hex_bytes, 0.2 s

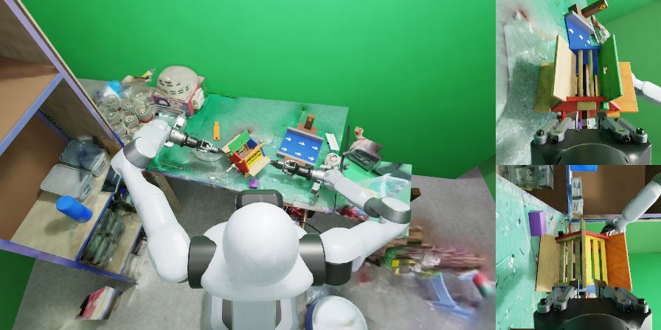R 126 1149 637, -95 -1 31, 1 -100 0, 24. L -117 1110 670, 90 42 -12, 37 -87 -33, 26. Camera 1247, 1 88 48, 100 -1 0

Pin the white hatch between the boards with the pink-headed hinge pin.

7C17FE75080B74F848CB57D07BA7AA8B288577FBD6
